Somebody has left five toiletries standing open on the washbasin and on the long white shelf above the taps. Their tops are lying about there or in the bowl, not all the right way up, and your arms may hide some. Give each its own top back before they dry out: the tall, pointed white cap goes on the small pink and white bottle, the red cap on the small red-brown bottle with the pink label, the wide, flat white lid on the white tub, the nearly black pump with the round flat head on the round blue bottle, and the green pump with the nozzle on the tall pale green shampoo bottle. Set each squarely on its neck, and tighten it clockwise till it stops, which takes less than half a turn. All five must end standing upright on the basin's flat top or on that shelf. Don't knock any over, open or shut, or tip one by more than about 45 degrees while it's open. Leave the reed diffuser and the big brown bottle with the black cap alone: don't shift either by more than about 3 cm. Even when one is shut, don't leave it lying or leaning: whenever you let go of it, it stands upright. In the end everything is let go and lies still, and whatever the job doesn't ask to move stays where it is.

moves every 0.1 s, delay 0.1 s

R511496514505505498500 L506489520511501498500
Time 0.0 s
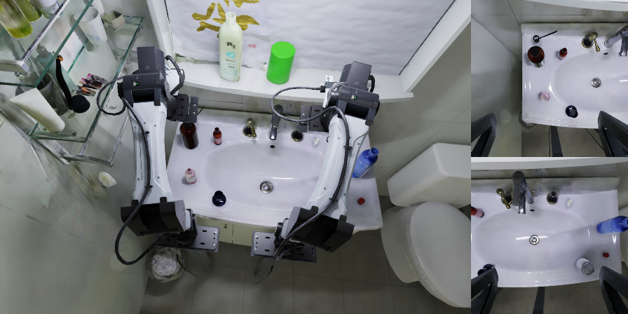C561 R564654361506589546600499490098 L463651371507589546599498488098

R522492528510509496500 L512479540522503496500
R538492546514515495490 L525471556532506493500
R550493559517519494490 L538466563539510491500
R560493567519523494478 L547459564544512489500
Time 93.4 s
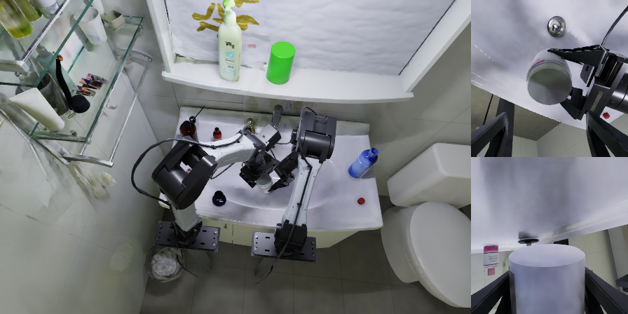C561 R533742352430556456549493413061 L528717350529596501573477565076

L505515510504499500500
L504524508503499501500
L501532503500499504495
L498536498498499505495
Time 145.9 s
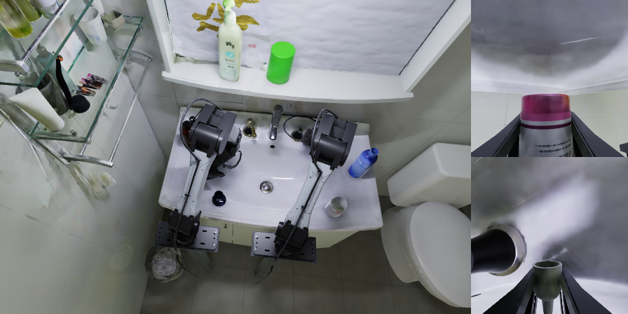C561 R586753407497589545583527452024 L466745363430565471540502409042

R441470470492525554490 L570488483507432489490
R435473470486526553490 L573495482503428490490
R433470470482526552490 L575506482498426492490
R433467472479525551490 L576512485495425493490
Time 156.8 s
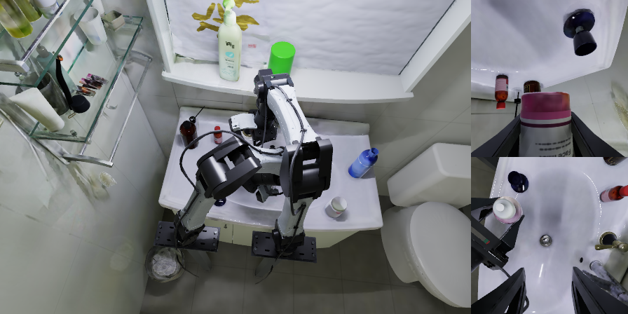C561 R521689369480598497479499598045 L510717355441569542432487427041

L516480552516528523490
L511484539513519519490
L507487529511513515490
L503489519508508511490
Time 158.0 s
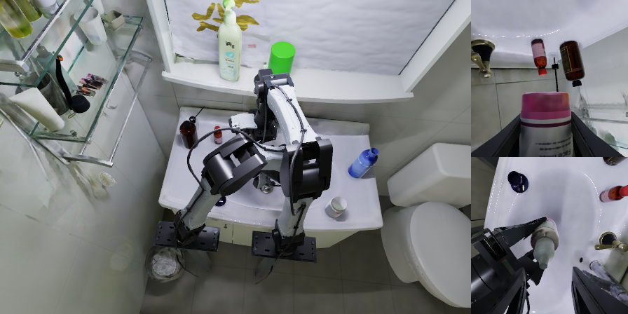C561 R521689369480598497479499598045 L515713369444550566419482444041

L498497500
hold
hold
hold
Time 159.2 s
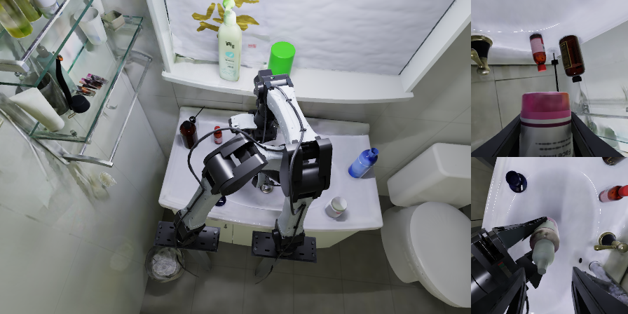C561 R520691369479598497479499598045 L514712370443548567419480445041

R493520497
R494514498503501500500
R496506501504501500500
R498501500503501500500
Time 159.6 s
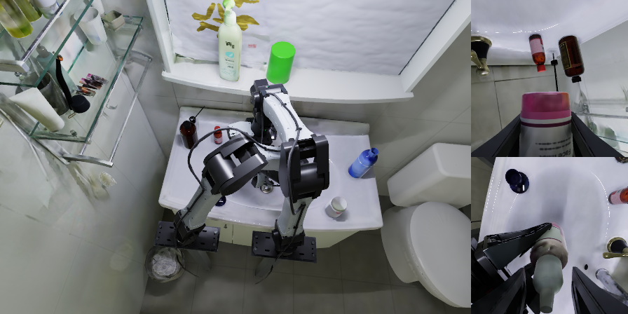C561 R519698368480598495478501598045 L514712370443548566419480445041

R500498499503501500495
R500498499502501500495
R500498499502501500494
R500497499503501500494
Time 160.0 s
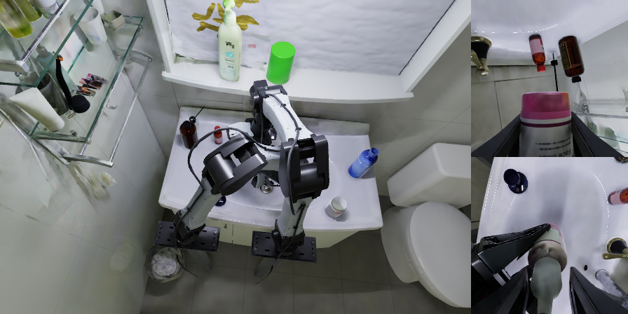C561 R519699368480598495478500598039 L514712370443548566419480445041

R500497499502501500494
R500497499502501500494
R500498501501501500494
R500500500501500500494
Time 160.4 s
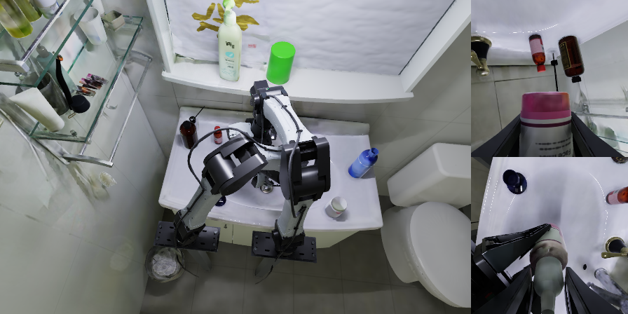C561 R518698368479598497479498598032 L514712370443548566419480445041

R500501500500500500494
R500501500500500500494
R500500500500500500494
R500500500500500500494
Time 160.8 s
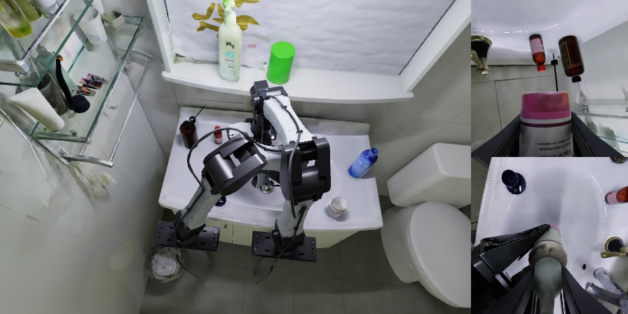C561 R518698368479598498480498598024 L514712370443548567419480445041

R500500500500500500495
R500500500500500500495
R500500500500500500507
R500500501
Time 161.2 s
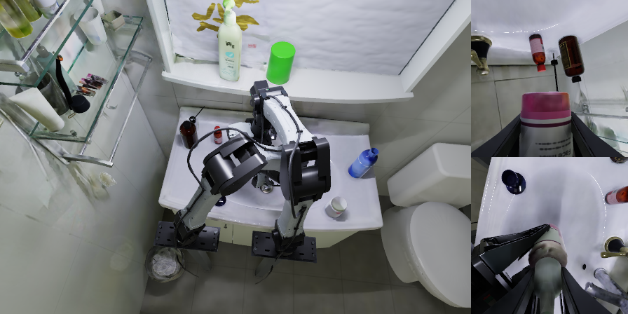C561 R518698368479598498480498598024 L514712370443548567419480445041

R500501501
R499503502501500500500
R499506501
R498509500
R498508500500501500500
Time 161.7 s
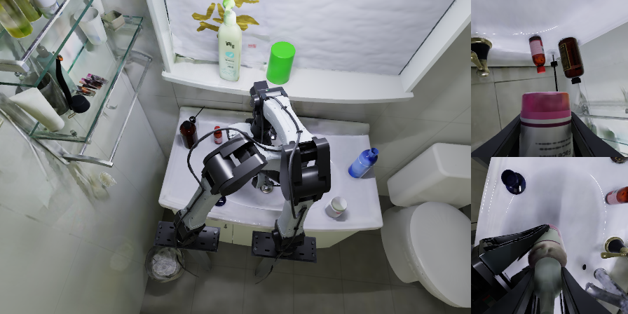C561 R518699367479598498479497598024 L514713369443550565419480444041

R499508501499502499500 L501498502
R499507501496510499500 L501497503
R499507501495517500500 L501497503
R499507501492530500500 L501497503
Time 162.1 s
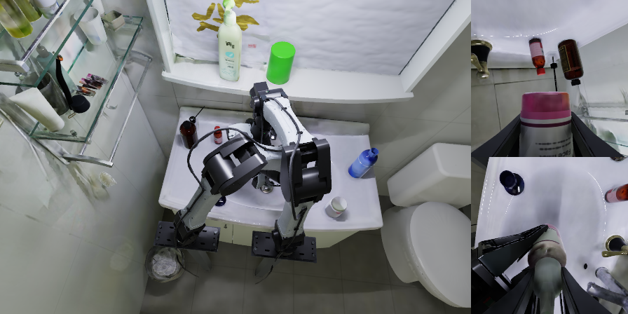C561 R518699367479598499484498599024 L514713369443550565419480444041

R499507501490541500500 L501497503
R499507501487552500500 L501497503
R499507501486559500500 L500497502
R499507501485563500500 L500497502
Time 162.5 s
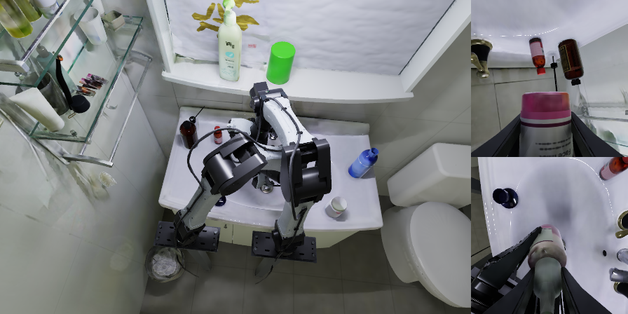C561 R518699367479598499523506597024 L514713369443549566419480444041

R499507501484565500500
R499507501484566500500
R499507501484567500500
R500507501484567500500 L500502499
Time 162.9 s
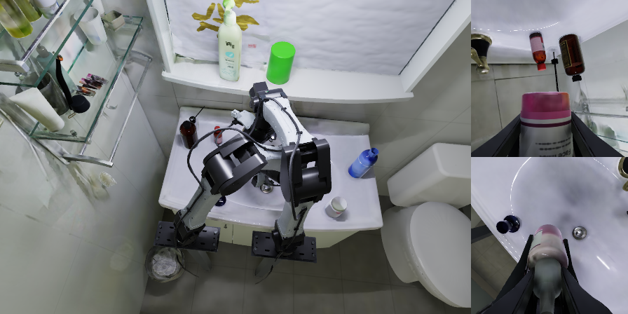C561 R517699367479598500575517564024 L514712370443547567419481445041

R500507501484568500500 L500502499
R501507501484568500500 L501502499
R501507501484569500500 L501501499
R501507501483571500500 L501501499
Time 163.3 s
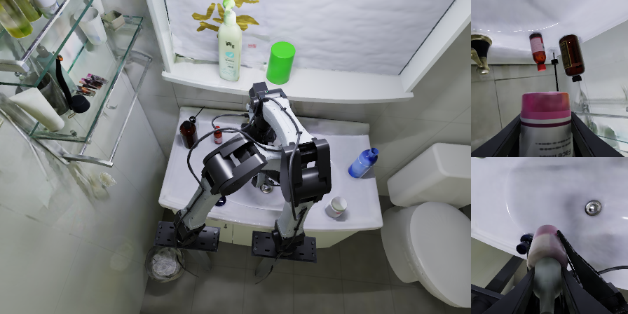C561 R516699368479598500598521504024 L514712370443548567419480445041

R501507501482573500500
R501506501482577500500
R502506501481581500500
R502506500481581500500
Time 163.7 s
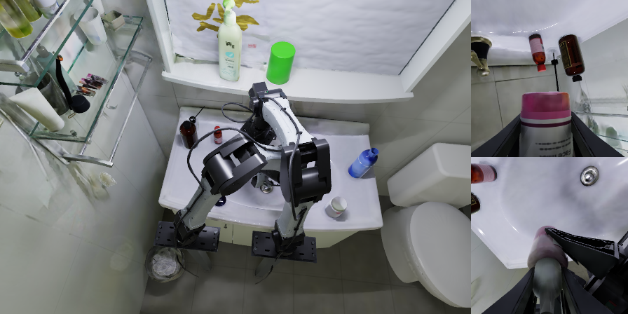C561 R516699369479598500573516433025 L514712370443548567419478446041

R502507500481577500500
R502507499484561500500
R502507499487549500500
R503506497489533499500
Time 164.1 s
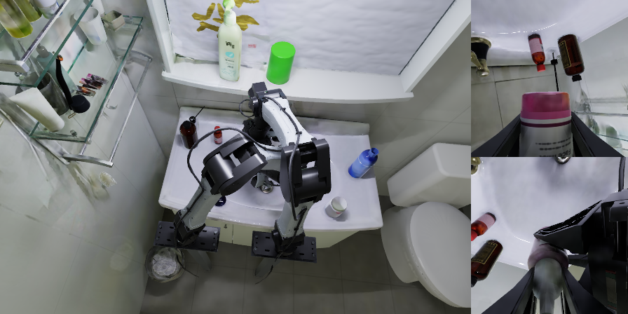C561 R516699370479598500527506404025 L514712370443548566419478446041

R504505496491521498500
R506501496494513498500
R506496497495509498500
R507493498496506498500
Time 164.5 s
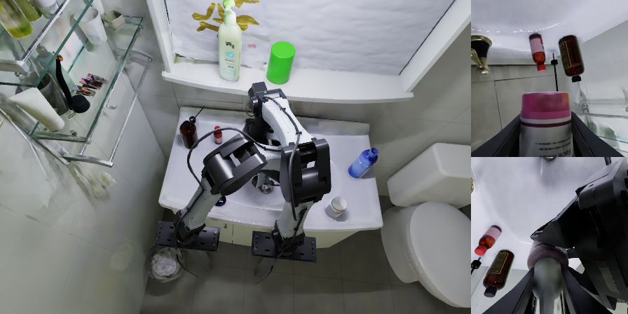C561 R516699370479598500509502400024 L514712370443548566419480444041

R506490499497505499500 L500502500
R505492498496505499500 L498504498
R504494497496505500500 L498506497
R504495497496504500500 L498507497496499500490
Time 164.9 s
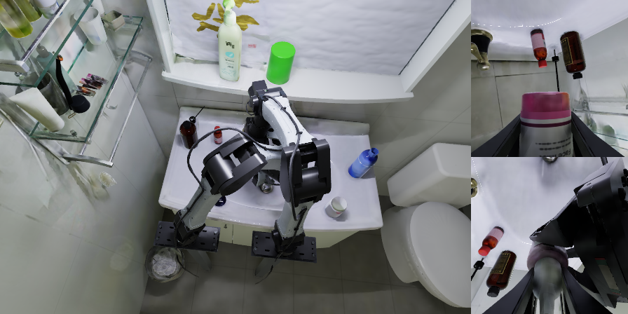C561 R516698370480598501508503400024 L514710371443546568419482444041

R504496497496504500500 L498507496496499500490
R504496497496504500500 L498507496496500500490
R504495497496504500500 L499506496497500500490
R504496497496504500500 L498506497497500500490
R504496497497503500500 L498506497
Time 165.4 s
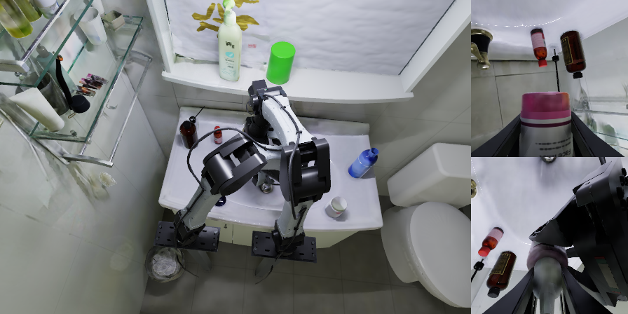C561 R516698370480598500507501400024 L514710371443546568419481445041

R503497497498503500500 L498506497
R503497497 L498507497
R502498498 L497508497
R502498498 L497508497
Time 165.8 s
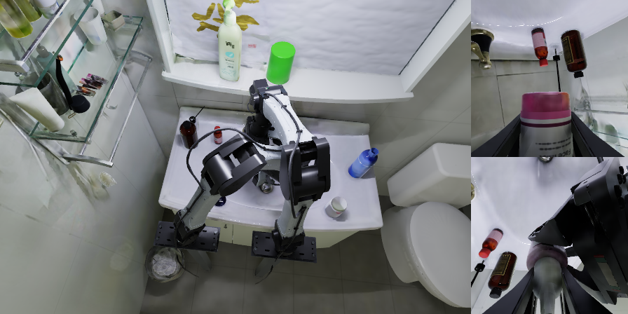C561 R517697370479598499505499400024 L515710371444546569418481446041

R502499498 L497508498497498500490
R502499498 L497508498497498500490
R501499498 L496508498497498500490
R501499498 L496508498497498500490
R501499498 L496508498497498500490
R501499498 L496508498497498500490
L496508498497498500490
L496508498497498500490
L496508498497498500490
L496508498497498500490
L496508498497498500490
R501499498500499499515 L496508498497498500490
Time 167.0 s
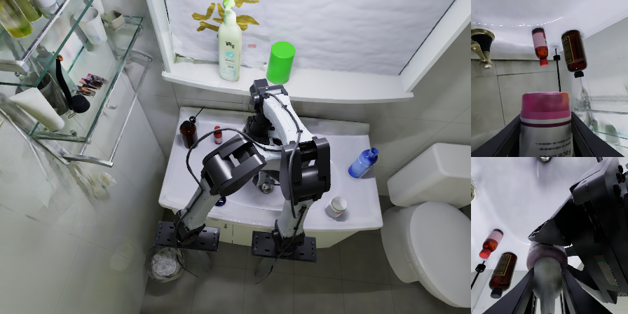C561 R517697370479598498504499400024 L515710370444546569418481446041

R501499497499499499515 L496508498497498500490
R501499495498498499510 L496506499
R500503498499497499500 L497500502501500503490
R502495499499497499500 L499497505504500501490
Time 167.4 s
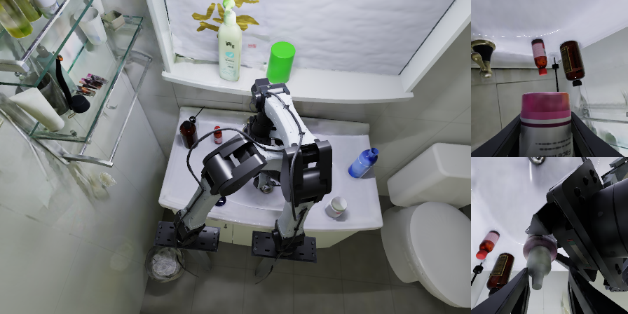C561 R518694367480598495502496400038 L515713369444551565419481444041

R504485500499497499500 L502495506506500499490
R505475506502497500500 L501497508513498493490
R505472512505497500500 L499499509519497488490
R502481515506496501500 L479509505523493484490
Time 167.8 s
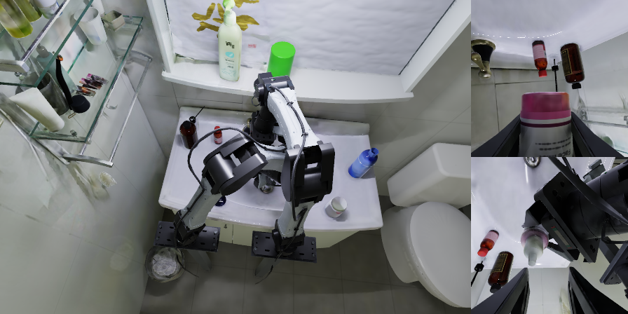C561 R520686366480598494501494400039 L514715369444551565420486442041

R500491515505496500500 L462514503526489480490
R498503513503496500500 L442517505524482478490
R497508514503496500500 L435518510521476476490
R497511516504496500500 L431518513516468478490
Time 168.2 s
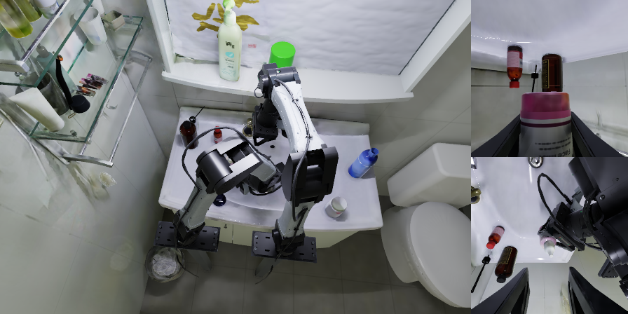C561 R521680366480598495500495400039 L496726366439549562429502429041

R497511518504496500500 L430520511511462480490
R497511519505496500500 L438522504504458486490
R497511519505496500500 L444524496498457491490
R497511519505496500500 L459529494491460497490
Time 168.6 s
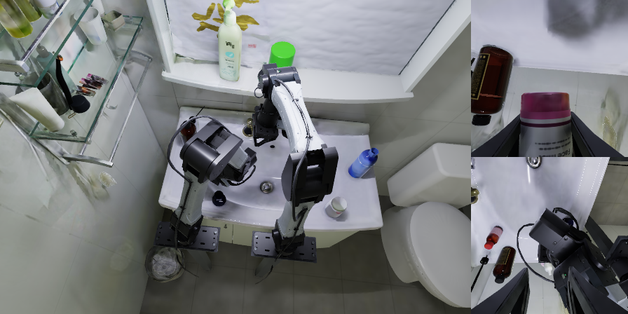C561 R521680365480598495501495400039 L470734367425556535468515406041

R497511517504497500500 L470529494487463500490
R497508514504498500500 L483526496487473502490
R498504509503499500500 L489523494488481503490
R499502504 L493512490491491503490
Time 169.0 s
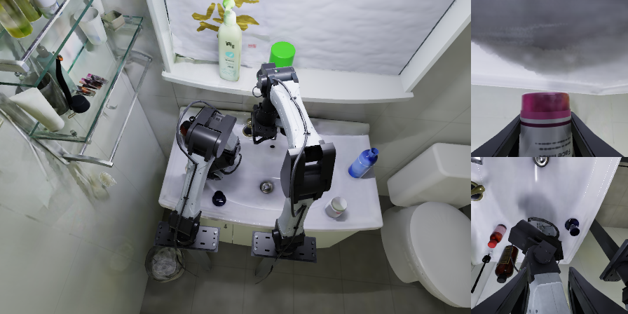C561 R520682369479598497504498400039 L460747367420560498506505400041

R499502500 L496504491493496503490
R500502499 L499496494495499503490
R500501498 L499494497497501503490
L499493498497501503490
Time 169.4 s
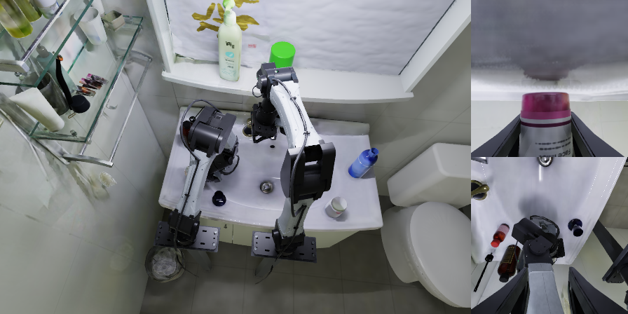C561 R520682370480598498504499400039 L459751365420560490513500401041

L499493499497501503490
L499493499497501503490
L499493499497502503490
L499494499498502503490
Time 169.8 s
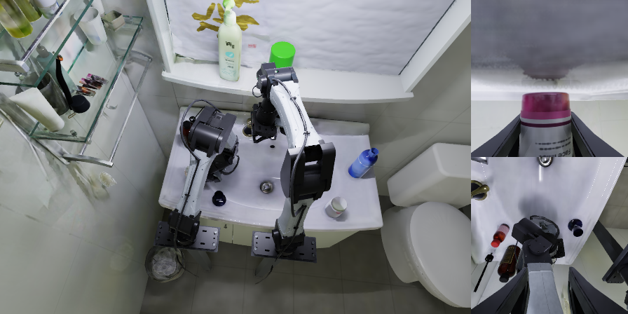C561 R520682370480598499504499400039 L459750365420559489513499401041

L499495499499502502490
L499496501
L499497502
L499497502
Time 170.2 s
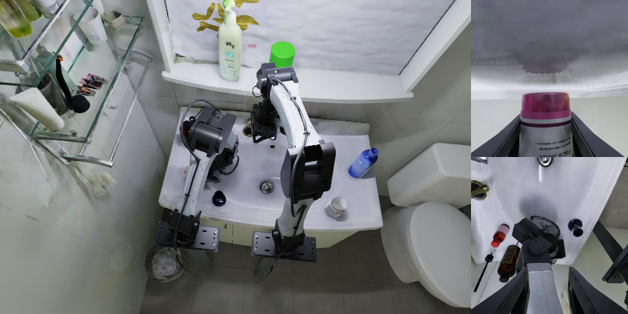C561 R520682370480598498504499400039 L459750364420558488513498401041

L500498502
L500498501
hold
hold
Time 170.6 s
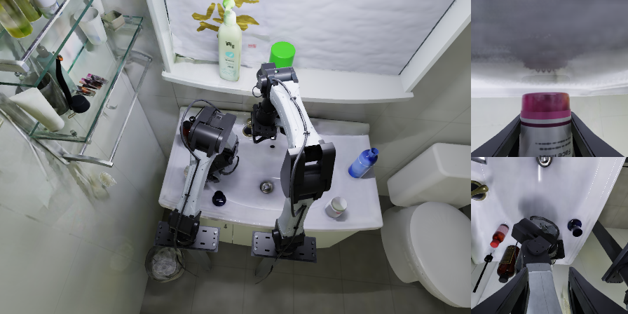C561 R521682370480598498504499400039 L458749364419557489513498401041

hold
L501499502
L502499502
L502499502
R508498504506485498500 L502502503
R516496508511471495500 L502504503
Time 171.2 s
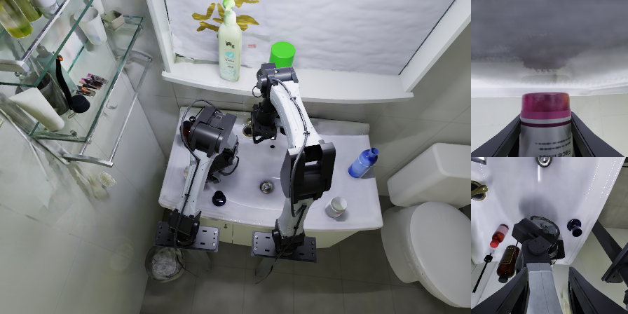C561 R521682370480598498505499400039 L458749364419557489512498401041

R530490515518457492500 L501507503
R543483521523449489500 L501510502
R551475525527447487500 L501511502
R553468527529447485500 L500511501
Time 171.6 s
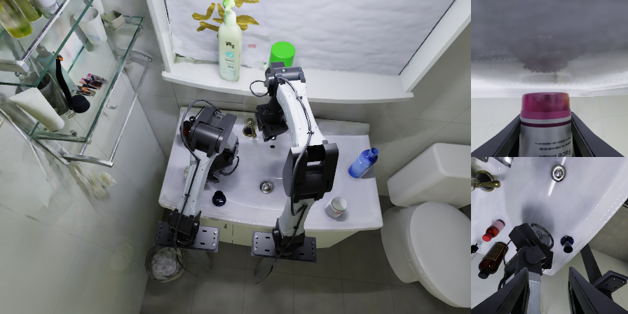C561 R529682372485599502540508409039 L458749365419558489512499401041

R545466524527456486500 L500511500499499500540
R538468520524464487500 L500510499499499500540
R524475515518476491500 L499509497498499501530
R514480512514484494500 L498508494497498501500
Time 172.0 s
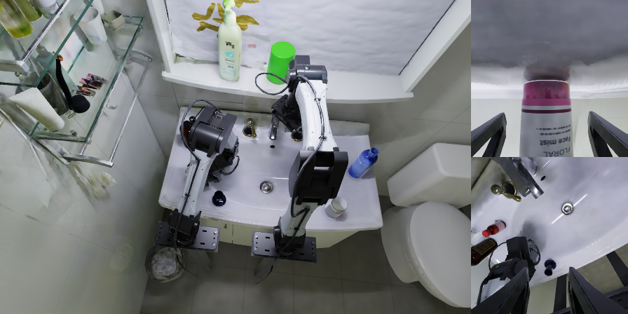C561 R542677377490598515572517433039 L459750365419558490512500401080

R506482511511490496500 L502503492496498501500
R503483510510494497500 L505498489495497502500
R503483510510497498500 L516491489495495501500
R503484509509498499500 L526486489496494500500
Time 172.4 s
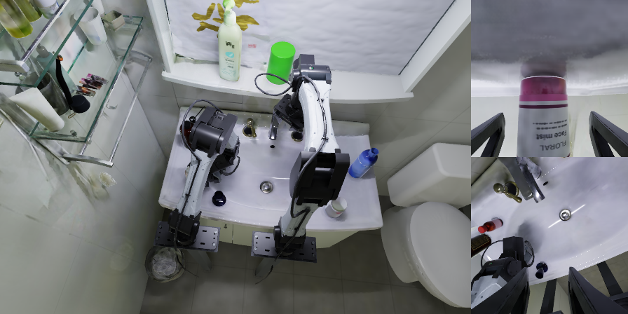C561 R544677377492598516579517441039 L460748365418556489512498401082

R503484509509499499500 L538481489500487495500
R502485508508499499500 L546476487502480490500
R502489505506500499500 L554471484507468483491
R501495503503500500500 L561466483511459477491
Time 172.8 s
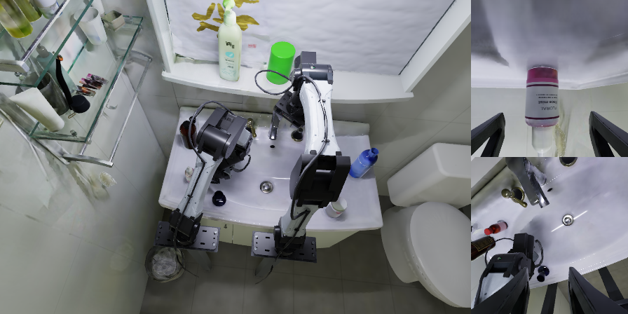C561 R545673379492597522580520443039 L471743365422560485519500402080

L561473470508455478485
R501502501 L559482457503454481490
L544497446496462489495
L532506443492469495500
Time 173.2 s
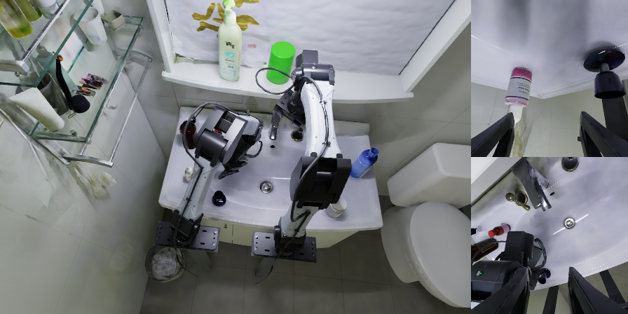C561 R545672380492597525580521444039 L489734361444577470552505415064

L519507456492478498500
R499502500 L511506469494484500500
L508504483496488499500
L505503488497491499500
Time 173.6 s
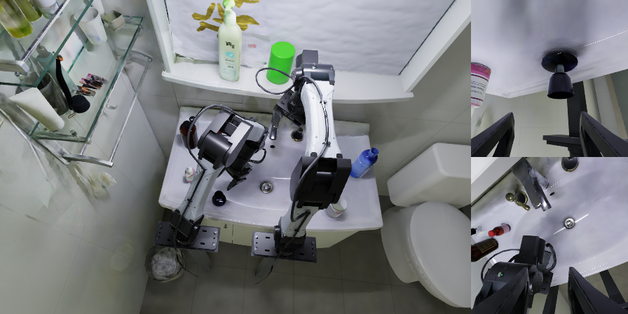C561 R545672380492597525580521444039 L494735351450576458566501424064

L504503490497493499500
L504503491497494499500
L504503493497495499500
L504502493497495499500
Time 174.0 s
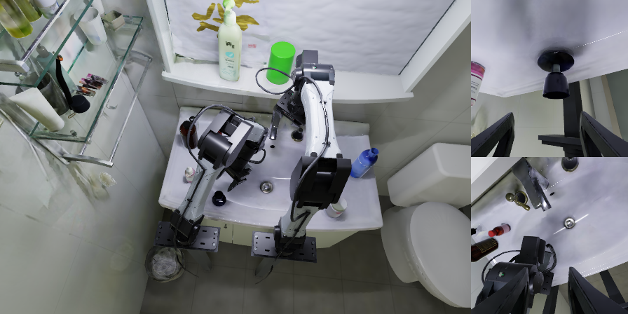C561 R545672380492597525580521444039 L494735350452576456568501427064

L503502494497496499500
L502502496498498500500
L500502497
L499502498
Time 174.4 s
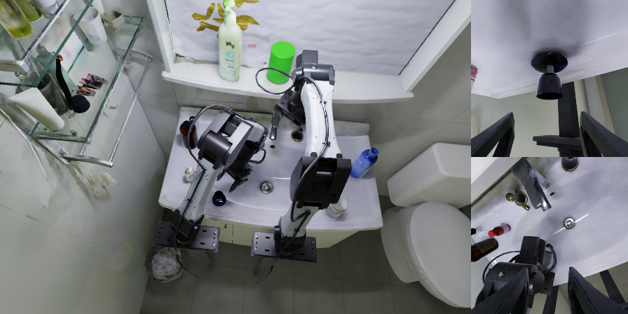C561 R545672380492597525580521444039 L495736349454576454570499429064

L499502499
L499502499
hold
hold
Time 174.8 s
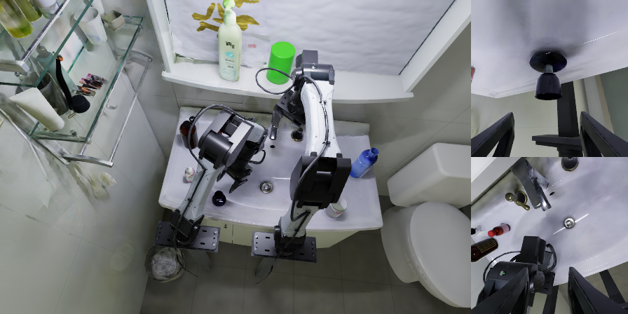C561 R545673380492597524580521444039 L495736348454575453571499429064

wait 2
L500508502501500499500
L500516503503500497500
L493525498502500498500
L487532492
L484532489501500499500
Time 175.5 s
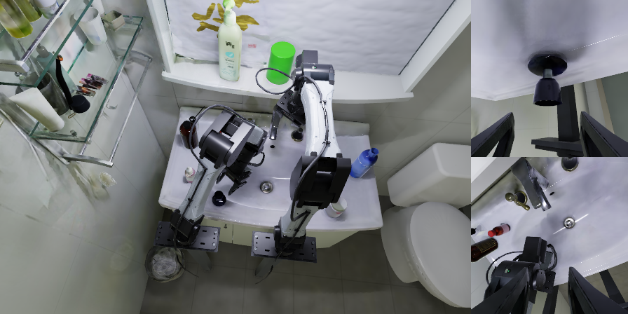C561 R545673380492597524580521444039 L494739346454575453570499429064

L484529489501501499500
L490522496502500498500
L493517499502500498500
L497512504503500497500
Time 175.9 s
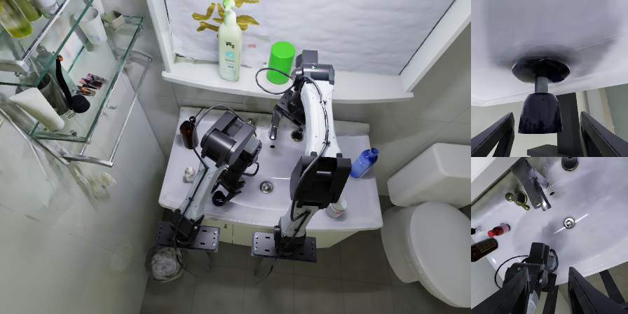C561 R545673380492597524580521444039 L489746340452572450571498429064

L498508505502500498500
L498506505
L498505505
L499505505
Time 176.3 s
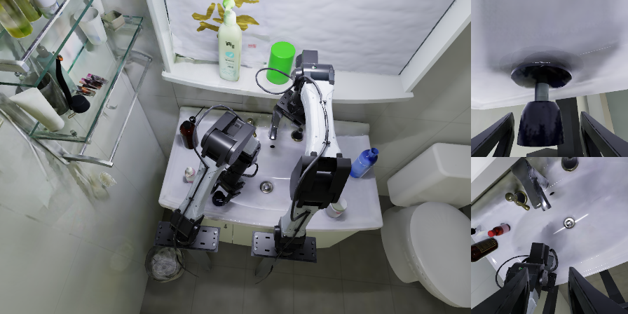C561 R545673380492597524580521444039 L489747340453573450571498430064

L499504505502501498500
L499504504
L499502503
L499501502
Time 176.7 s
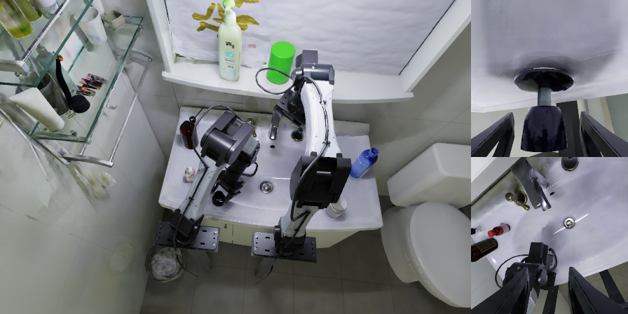C561 R545673380492597524580521444039 L489748341454574451571498430064

hold
hold
hold
hold
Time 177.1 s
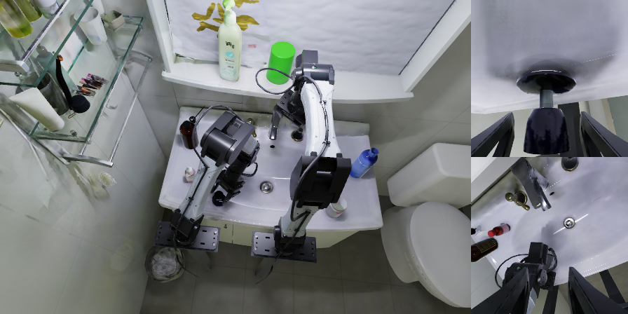C561 R545673380492597524580521444039 L489749341453574452570498429064

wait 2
R494504499498507510500 L500499500500500500460
R487509498495515519500 L500499500500500500460
R488520496488525530505 L500499499500500500460
R491530494482533537505 L500499500500500500466
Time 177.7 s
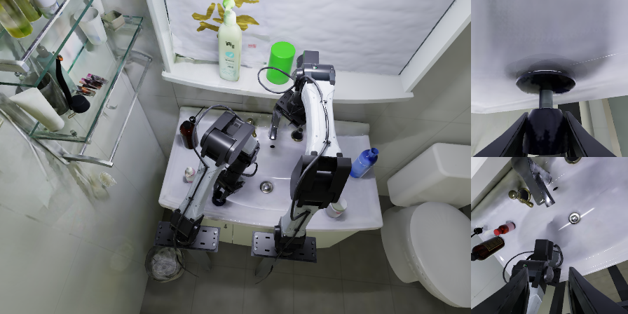C561 R543674380485596523573527437040 L488749341453574452570498429035

R495537492476539542516 L500499499500500500466
R495538492474542545514 L500498499500500500466
R494534494473544546520 L499495498498500500490
R495532496473545546514 L499492496497500499490
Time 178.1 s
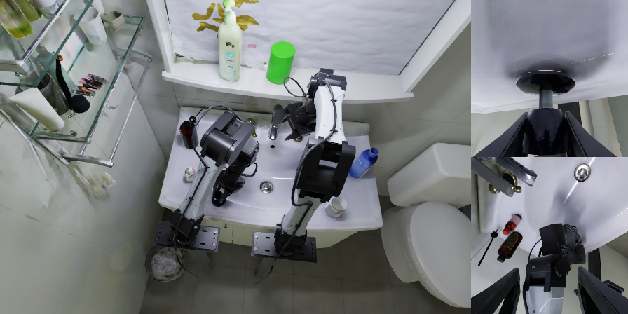C561 R544686377456589510531526409059 L488749341453574452570498429035

R496529498472544545517 L506483497495501493490
R497528500471544545510 L513475498494502488490
R498527499470541542505 L528469508494503474490
R500527498470538540500 L541467516495504462490
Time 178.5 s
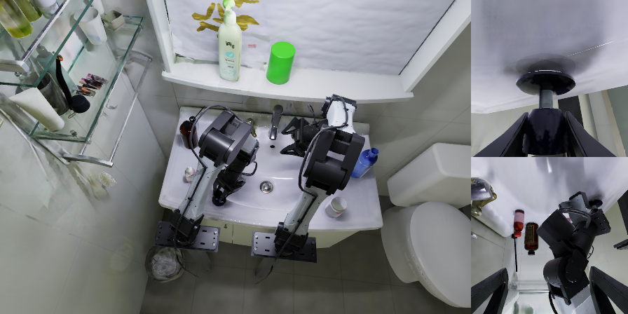C561 R545699374427568511481496402078 L489746341456575451568492427035

R500521497475530532500 L552470526497506450490
R500516497480524526500 L559472531499508442490
R498506499488515517500 L563475533502511437490
R498500500493509511500 L566476536507512433490
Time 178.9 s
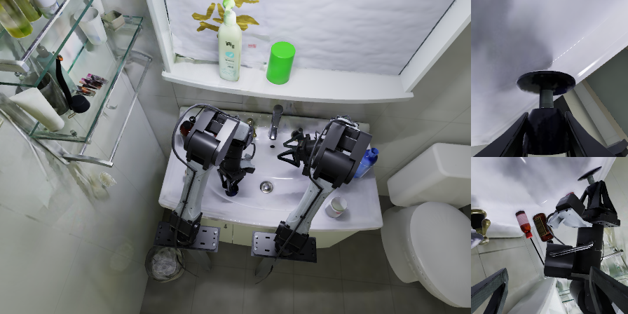C561 R546709372415549519460462417078 L500738349490586451556464426035

R498496501496506507500 L567472539513514431490
R498496499496504505500 L567467542518514429490
R499497498497503505500 L564460544524514428490
R498497497497503505500 L561455544528513427490
